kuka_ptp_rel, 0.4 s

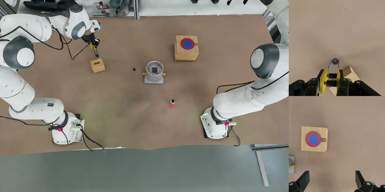R joints -1 -5 -3 -92 0 89 -5, 529 -558 509, 5 -1 -100, 3 -100 2, 87. L joints -1 11 -21 -125 11 138 -8, 541 332 166, 8 2 -100, -35 -94 -4, 32. Camera -260 -12 1160, 36 -2 -93, -4 -100 1

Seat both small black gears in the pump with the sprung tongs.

L: PTP_REL {A1 -0.30, A2 0.21, A3 0.27, A4 0.23, A5 -0.13, A6 -0.19, A7 0.27}
L: GRIP(0.0)
